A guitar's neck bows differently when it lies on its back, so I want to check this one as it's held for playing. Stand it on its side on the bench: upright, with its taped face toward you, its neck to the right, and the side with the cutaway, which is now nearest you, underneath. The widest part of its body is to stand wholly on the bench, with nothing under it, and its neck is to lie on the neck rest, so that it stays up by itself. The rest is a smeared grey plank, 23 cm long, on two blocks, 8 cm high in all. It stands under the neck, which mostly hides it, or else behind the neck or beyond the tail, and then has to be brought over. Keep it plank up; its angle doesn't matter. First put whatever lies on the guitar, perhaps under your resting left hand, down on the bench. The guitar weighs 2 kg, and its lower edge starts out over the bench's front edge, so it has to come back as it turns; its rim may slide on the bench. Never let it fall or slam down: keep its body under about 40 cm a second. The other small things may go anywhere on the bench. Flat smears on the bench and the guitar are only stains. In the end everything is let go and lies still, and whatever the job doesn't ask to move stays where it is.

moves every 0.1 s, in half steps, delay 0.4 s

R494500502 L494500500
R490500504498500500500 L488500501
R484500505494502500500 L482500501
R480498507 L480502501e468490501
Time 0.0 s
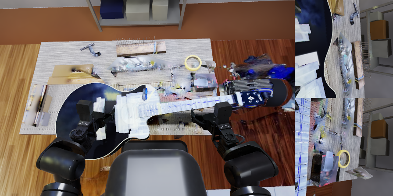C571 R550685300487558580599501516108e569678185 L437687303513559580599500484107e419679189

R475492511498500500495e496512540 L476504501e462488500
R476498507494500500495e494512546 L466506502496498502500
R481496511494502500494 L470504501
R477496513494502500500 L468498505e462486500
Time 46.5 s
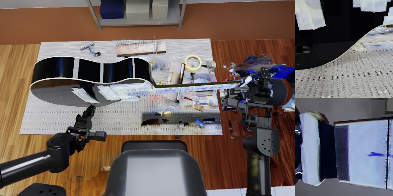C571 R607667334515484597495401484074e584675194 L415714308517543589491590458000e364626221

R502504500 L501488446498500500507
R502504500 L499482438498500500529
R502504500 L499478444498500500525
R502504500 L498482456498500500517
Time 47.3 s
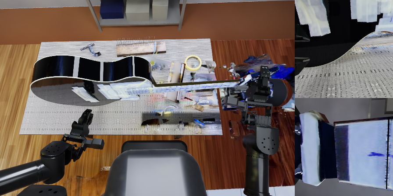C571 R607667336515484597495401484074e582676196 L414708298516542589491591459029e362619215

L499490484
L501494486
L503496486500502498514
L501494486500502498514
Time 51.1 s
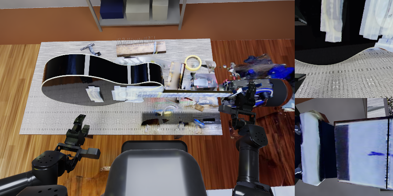C571 R615710337518490598517402487074e580678210 L412702289517542589491591459080e362611210

R500508504502502502490
R500506504
R500506502502500502490
R498506502
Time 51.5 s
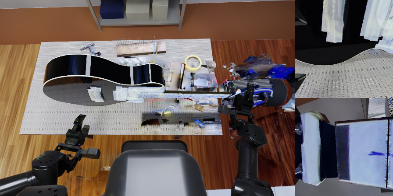C571 R615715337517490598519403487074e579678214 L412702289517542589491591459080e362611210

R500506504
R500506502
R500506500
R498506498
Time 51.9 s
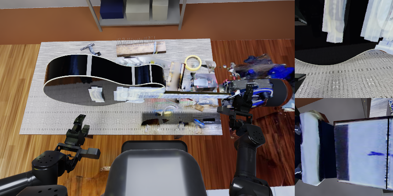C571 R616717337518490598520403487074e578678216 L412702289517542589491591459080e362611210

R498506498
R498506498
R500506498
R500504498
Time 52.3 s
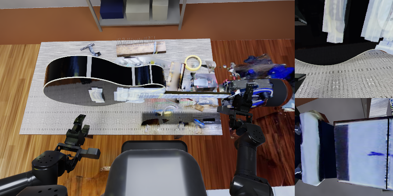C571 R616717337518489598520403485074e579678217 L412702289517542589491591459080e362611210

R498506498
R498506498
R498506498
R500504498
R500504498
R498506498
R498506498500500502532
R498506498500500502532
R498504500500500500528
R498496502500500500511
R498496502
R498496500
hold
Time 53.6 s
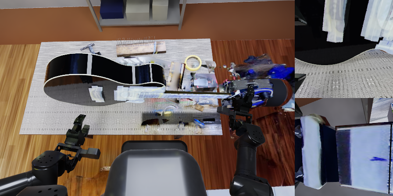C571 R616718337518490598521403486099e579678217 L412702289517542589491591459080e362611210

hold
R500498494
R501498484
R502498466
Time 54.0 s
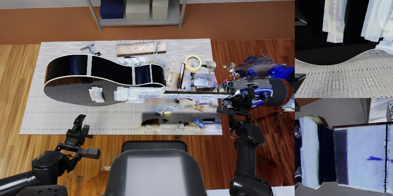C571 R615718337518490598521403486105e579678216 L412702289517542589491591459080e362611210

R502496452
R503494438
R501494430
R501496434
R501496440
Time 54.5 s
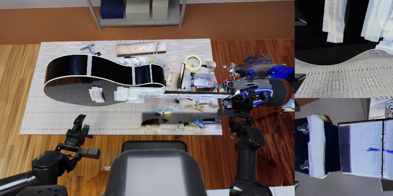C571 R616717333518489598521403486105e578679211 L412702289517542589491591459080e362611210

R500496458
R499500472
R499500488e509494488
Re510494494
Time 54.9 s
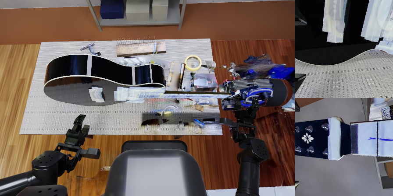C571 R616715320519490598521403486105e577678199 L412702289517542589491591459080e362611210

hold
hold
hold
hold
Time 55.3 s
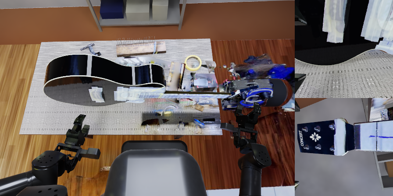C571 R617715315519490598521403486105e577678194 L412702289517542589491591459080e362611210

hold
hold
hold
hold
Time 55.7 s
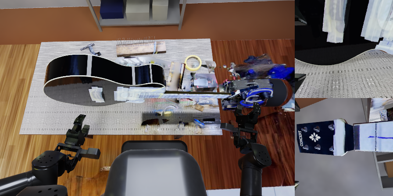C571 R616715315519490598521403486105e578677194 L412702289517542589491591459080e362611210

hold
hold
hold
hold
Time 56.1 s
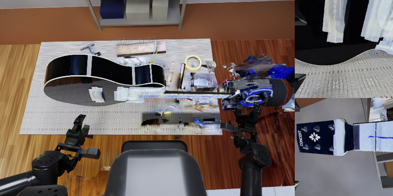C571 R616715315518490598521403486105e578677194 L412702289517542589491591459080e362611210

hold
hold
hold
hold
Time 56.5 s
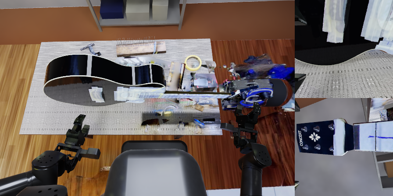C571 R616715315518490598521403486105e578677194 L412702289517542589491591459080e362611210

done
